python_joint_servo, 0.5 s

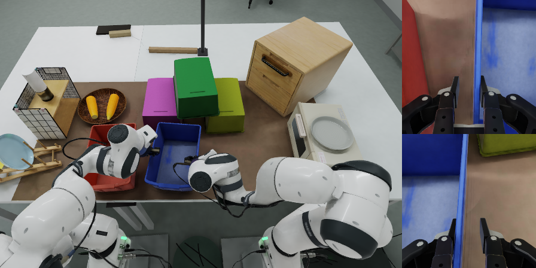R joints 27 -17 29 -152 -54 147 109, 327 -22 117, 66 2 -76, -6 -99 -9, 30. L joints -12 -39 -23 -166 -22 146 -11, 348 206 123, 31 -10 -94, -8 -99 8, 29. Camera -192 -17 1078, 56 -1 -83, -2 -100 0
right.servo_j([0.469, -0.291, 0.514, -2.646, -0.946, 2.560, 1.909])
right.gripper.move(0.030)
left.servo_j([-0.218, -0.686, -0.406, -2.898, -0.377, 2.554, -0.189])
left.gripper.move(0.029)

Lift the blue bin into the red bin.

right.servo_j([0.464, -0.277, 0.518, -2.606, -0.958, 2.529, 1.916])
left.servo_j([-0.210, -0.663, -0.420, -2.858, -0.373, 2.529, -0.214])
left.gripper.move(0.030)
